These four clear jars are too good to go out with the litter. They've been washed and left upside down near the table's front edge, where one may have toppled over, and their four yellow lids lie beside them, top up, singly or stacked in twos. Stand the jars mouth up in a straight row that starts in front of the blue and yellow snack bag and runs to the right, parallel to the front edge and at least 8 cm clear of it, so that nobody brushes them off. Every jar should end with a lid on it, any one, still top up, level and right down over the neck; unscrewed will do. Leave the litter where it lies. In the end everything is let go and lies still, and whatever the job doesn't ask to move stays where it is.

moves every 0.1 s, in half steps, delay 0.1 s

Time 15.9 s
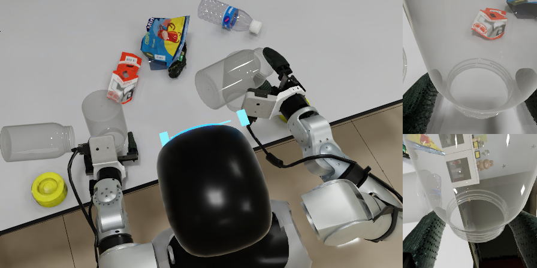C558 R532690410459506591511401511060e579699335 L452738394486529595599500515072e469719305

R614432581541540429500
R614436582538540426500
R615442587533542420500
R616450589530542417500
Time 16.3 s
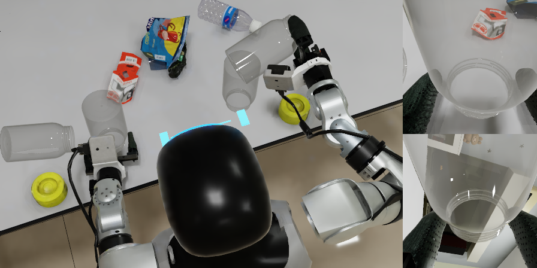C558 R548680423477499597468406491060e584689342 L452738394486529595599500515072e469719305

R605470582526544410500
R598490572522546402500
R560530544518542401500
R532562520513538404500
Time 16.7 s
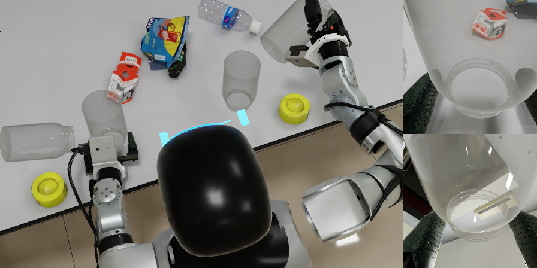C558 R560679436495494600422437493060e582683349 L452738394486529595599500515072e469719305

R499582496509530417500
R484580485510524430500
R484560489510518449500
R488544497509514461500
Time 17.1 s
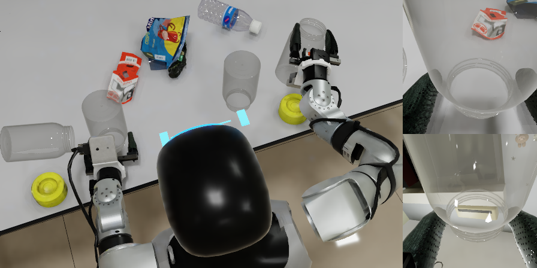C558 R558697435506494600402479504060e576689351 L452738394486529595599500515072e469719305

R499526510509512476500
R504526516509510484500
R511520520509508492500
R518516518508506494500
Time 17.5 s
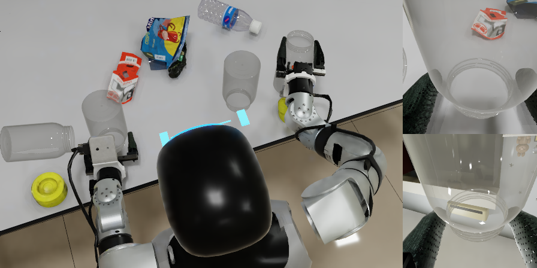C558 R554705436508491599401492508060e569692355 L452738394486529595599500515072e469719305

R523510513505506495500
R524514509501508496500e476500510
R522512504499506498500e487496509
R522514502496506499500
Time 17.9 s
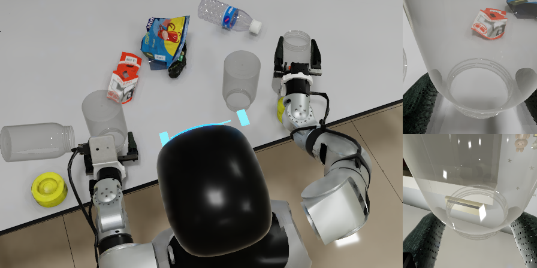C558 R553706438507486599400494506060e564694356 L452738394486529595599500515072e469719305

R521512500498506499500
R520512502497506497500
R518512501497506497500
R516512501495506496500
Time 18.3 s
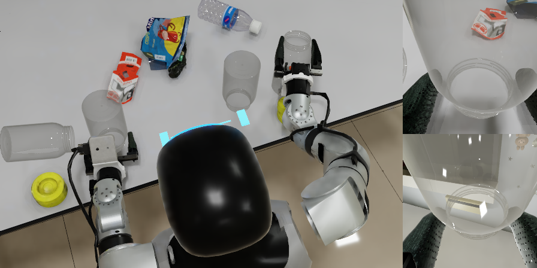C558 R553706438507485599400493506060e563693357 L452738394486529595599500515072e469719305

R516510501496506499500
R515510500496506499500
R515508500
R511508499
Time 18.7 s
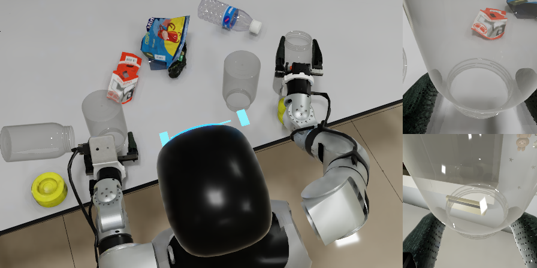C558 R554707438508485599400493507060e563693357 L452738394486529595599500515072e469719305

R511508499
R508508500
R508508500
R508508500
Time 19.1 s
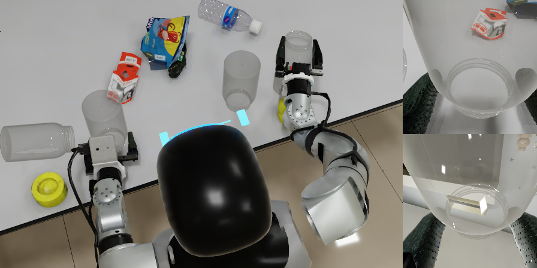C558 R554707438508485599401493507060e563693357 L452738394486529595599500515072e469719305

R506508500
R506506500
R504506499
R504506499
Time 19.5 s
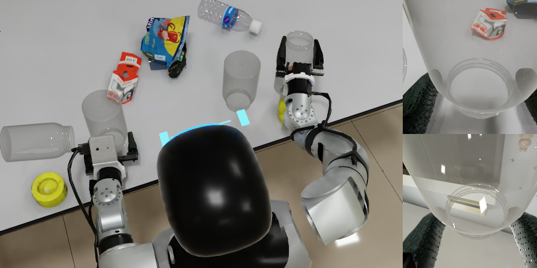C558 R554707438509486599401494508060e563693357 L452738394486529595599500515072e469719305

R504506499
R502506499
R502506499
R504506499
R502506499
R502506499
R504506499
R502498499
R502490501
R501478504
R500470508
R499466512504498499500
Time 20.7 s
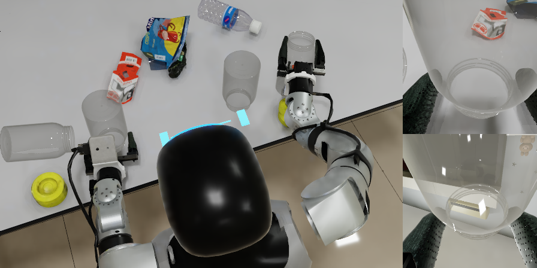C558 R555707438510489599401495510060e564692357 L452738394486529595599500515072e469719305

R498460516508498500500
R496460513512498501500e493480517
R499460512512498503500e494482515
R500460506513500504500
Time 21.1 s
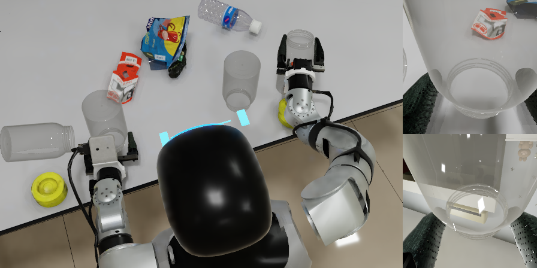C558 R555707439510492599401496509060e565691358 L452738394486529595599500515072e469719305

R503464505513500504500
R500462506514500502500
R498462506513498504500
R499470504510498503500
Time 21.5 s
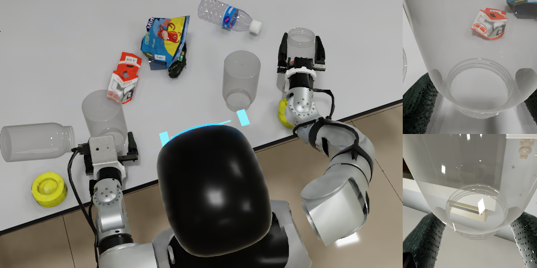C558 R555705440510490599401496510060e564690359 L452738394486529595599500515072e469719305

R497480503506500502500
R499486502
R499494502
hold
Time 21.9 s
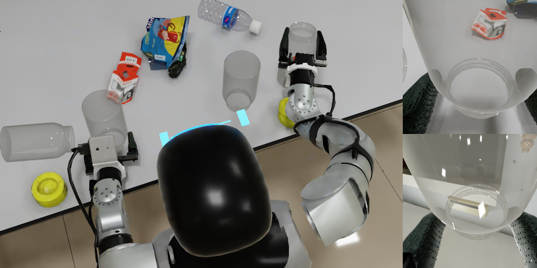C558 R555703440510487599401495510060e564689359 L452738394486529595599500515072e469719305

hold
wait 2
R498502506500496500500
R499504510500492500500
R502514513498490499500
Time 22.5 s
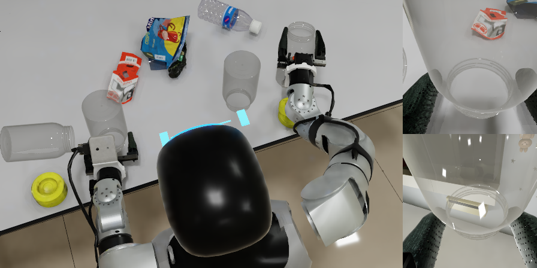C558 R554703441508487599400495507060e564689359 L452738394486529595599500515072e469719305

R506522514498492499500
R510526509
R515520504
R512512501
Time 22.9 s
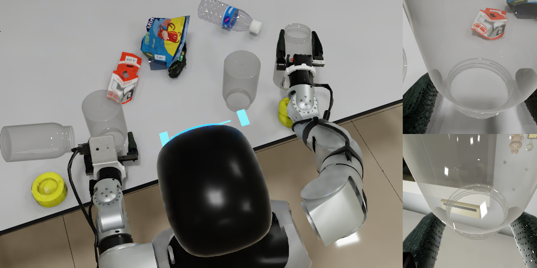C558 R554706443503488599400494502060e559692359 L452738394486529595599500515072e469719305

R507508498
R505506491
R502506484
R500506477
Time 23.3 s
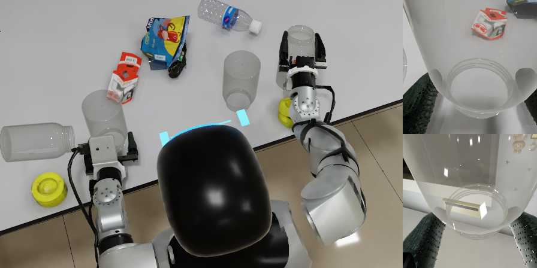C558 R556707442505487599400493504060e558693359 L452738394486529595599500515072e469719305

R491508474
R488510476
R490508478
R494508484
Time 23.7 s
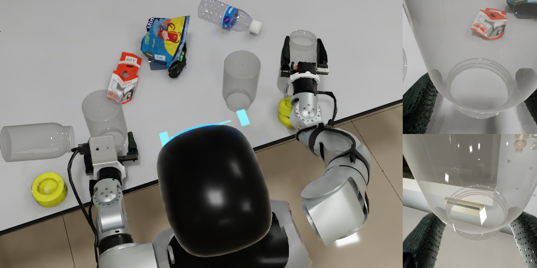C558 R556707439505487599400493504059e563692357 L452738394486529595599500515072e469719305

R495510488
R498510493
R500510494
R501508496
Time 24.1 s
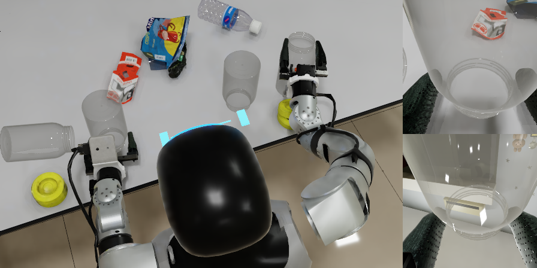C558 R555707437505486599400493504059e565692357 L452738394486529595599500515072e469719305

R501510496
R501510496
R501508496
R501510498
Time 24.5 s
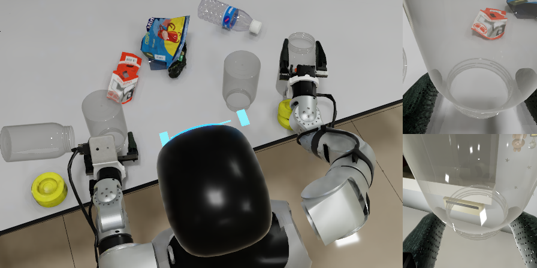C558 R555707437504486599400493503059e565692357 L452738394486529595599500515072e469719305

R502508499
R501508498
R498508499
R500508500
R498508499
R498508499
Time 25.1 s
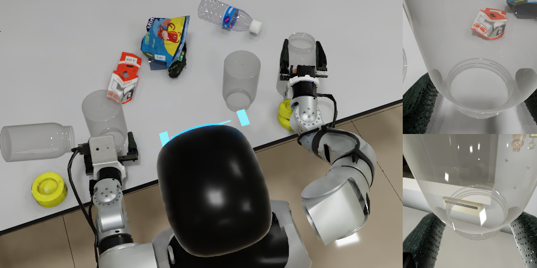C558 R555707437504486599400494503059e565692357 L452738394486529595599500515072e469719305

R498506499
R498506499
R498506499
R500504500
R498504499
R498504499
R500504500
R501504498
R501504498
R500504500
R500504500
R500498500
R500490500
R499488510
R501484519504502499500
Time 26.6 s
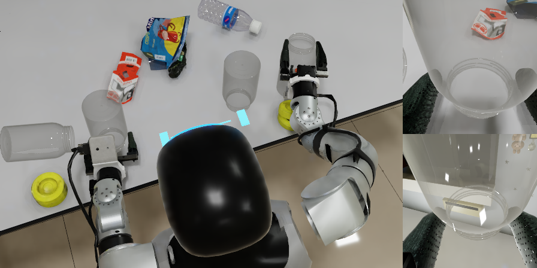C558 R555707437504488599400494503059e565692357 L452738394486529595599500515072e469719305

R505486526506504500500
R504488528508504500500
R507494519506504502500
R514498510
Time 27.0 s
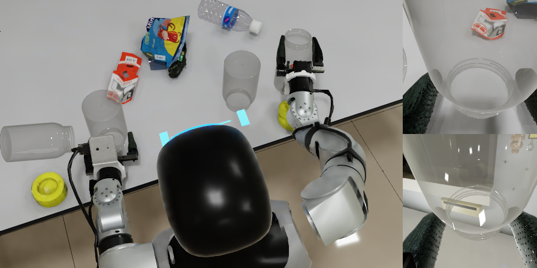C558 R554707440503486599400495503059e561693358 L452738394486529595599500515072e469719305

R511496505
R511496505
R507494504
R508494502
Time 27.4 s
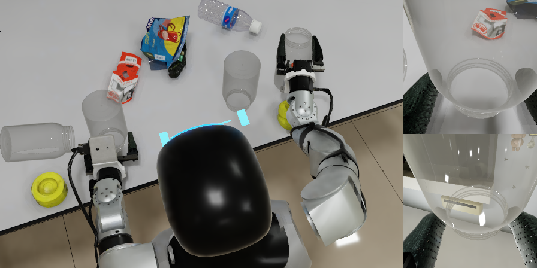C558 R554708441503485599400495503059e557694358 L452738394486529595599500515072e469719305

R508494502
R508494502
R508494502
R506496502
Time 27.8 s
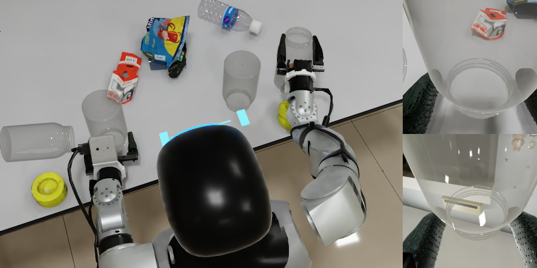C558 R554708441504485599400494503059e557694358 L452738394486529595599500515072e469719305

R504496501
R504496501
hold
hold
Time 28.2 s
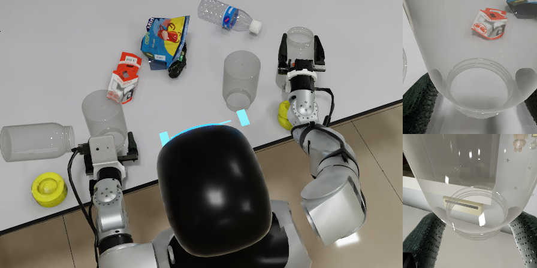C558 R555708441505485599400495504059e557694358 L452738394486529595599500515072e469719305

R498496499
R498496499
R496496501
hold
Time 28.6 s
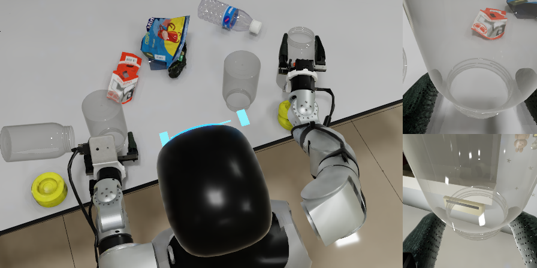C558 R555708441506485599400494505059e557694358 L452738394486529595599500515072e469719305

hold
R496498501
R496498499
R498496499
R498496501
hold
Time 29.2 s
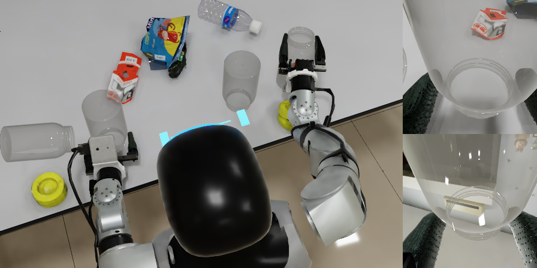C558 R555708441506485599400494505059e557694358 L452738394486529595599500515072e469719305

hold
hold
R498498499500498500515 L503486503500504508500
R498498499500498500515 L509472507499506518500
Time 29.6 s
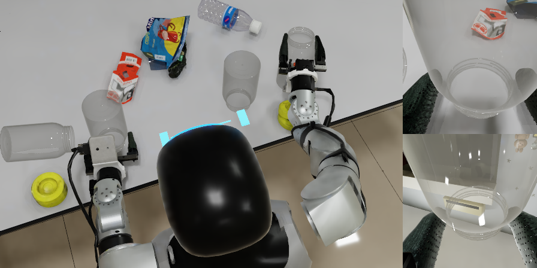C558 R555708441506485599400495505061e557694358 L452737394486529595599500515072e469719305

R498498499502498501510 L520464518498516543500
L528462527496520565500
R504494499501502498500 L538464534496528588500
R502488499 L543464537494530600500
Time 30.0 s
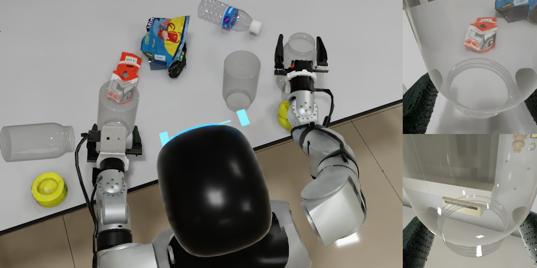C558 R555708441505485599400495504073e558694358 L455731397488527596596526504072e465717307

R491488493496498501500 L545466538496530607500
R485488487492496500500 L544468535498528610500
R489476480485498500500 L537474529501526613500
R481472474481496501500 L536476527503526613500
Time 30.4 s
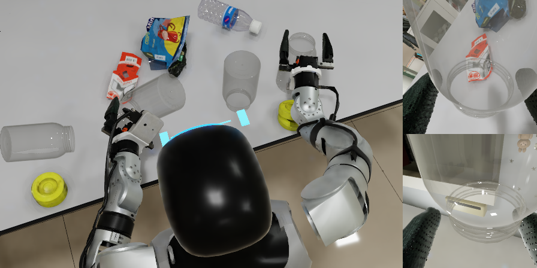C558 R557704440507487599400495507073e565689358 L463724404493521598561578488072e459714314

R474470466479494502500 L535476524507524612500
R471468463477494506500 L535474523511524613500
R477484458480490532500e537452488 L530474519515522615500
R484504454483488558500e531478480 L530472517519520614500
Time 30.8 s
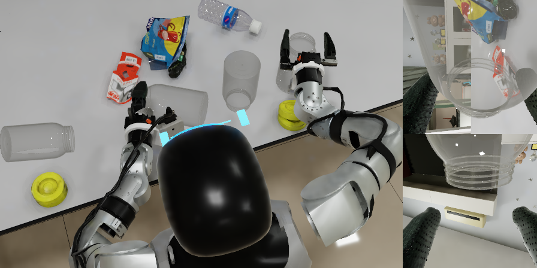C558 R555698435506499600400494505073e576679357 L471719409501513599496599487072e455709320

R494532455486490585500 L532474511522518610500
R501538459490490601500 L528472510527518608500
R494530463493494610500 L527466506532516605500
R483520464493496612500 L529462502533516603500
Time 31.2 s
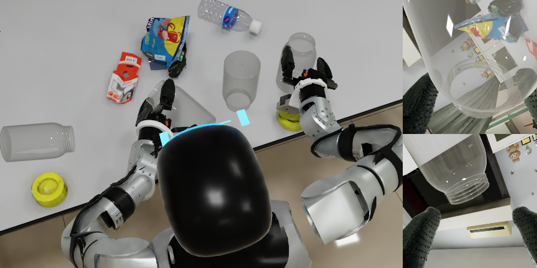C558 R555707425496512599414450503073e581680352 L479715411512504599436577505072e452704325

R463510462489498611500 L528464496533514597500
R453506460488498609500 L525466493532512590500
R443502461484498608500 L521476493529510573504
R441504460482500607500 L511478497527508558500e490456528
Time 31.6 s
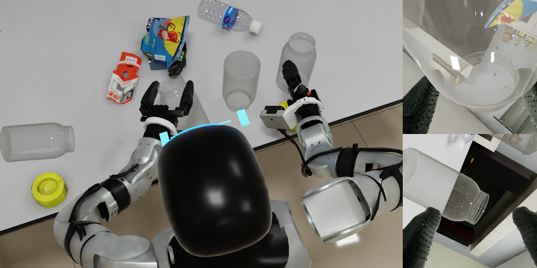C558 R549713417487518598462408512073e582688344 L487708410526493596408529527069e451699329

R439498460480500607500 L501488502527504537500
R437498459478502606500 L494494507527500522500
R446498464475504603500 L483498516527496508500
R449502467470506604500 L481506522523496500500
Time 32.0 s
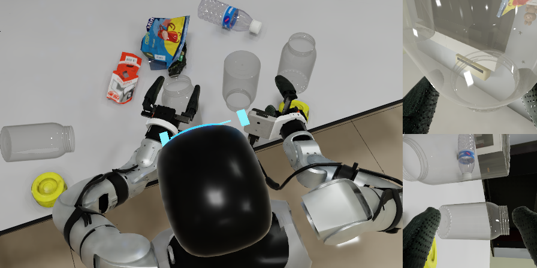C558 R538718409476522595522407528073e580697336 L490706409533486593406504534069e452695333

R465512476468508603500 L474510519518494497500
R480522482465512602500 L470520518511490499500
R498534493463516600500 L475524514504492501500e531512507
R509542498460518595500 L471528513499490502500e527508508
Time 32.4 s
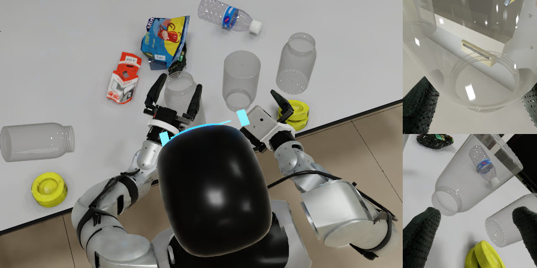C558 R531722404467526591571444542073e574705327 L491706410535473590407502537069e458700334

R510542501466516582500 L481524509497494503500
R510538501470516568500 L477524508495492503500
R494536498480512546500 L481524507493492504500
R482536497487508530500 L479524507491492504500
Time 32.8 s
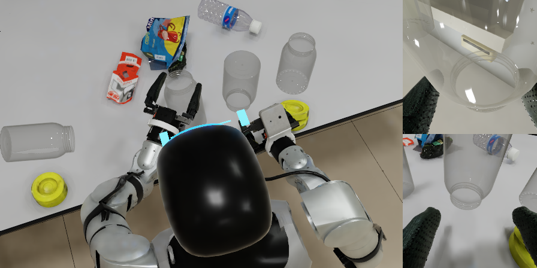C558 R531730404463529588591490541073e569709323 L491706411535470589407501537069e462700335

R484520498496504513500 L481524507491492504500
R490508497498502508500 L479524507491490504500
R497498497 L477524508493490504500
R497496497 L479524507492492506500
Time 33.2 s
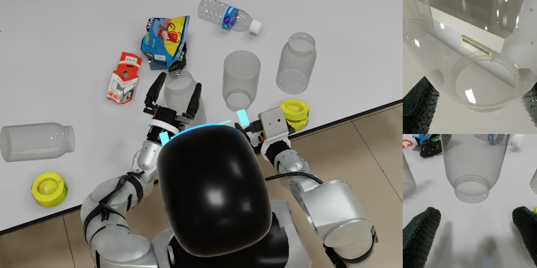C558 R529734404463530588592499539073e566710323 L491706411535470589407502537069e462700335

R497496497 L481524507492492506500
R497496497 L482524505491492504500
R499496498 L479524507493492504500
R499496498 L479524507492492506500
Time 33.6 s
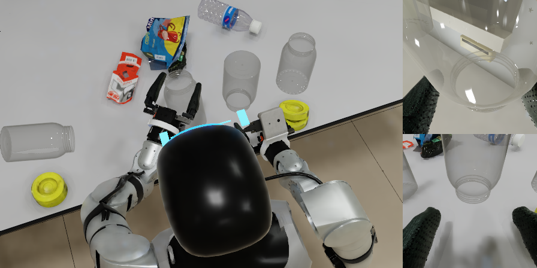C558 R529734404463530588592500539073e566710323 L491706411534470589407502536069e462700335

L479524507492492506500
L482524505493494504500
L479524507493492504500
L481524507492492506500
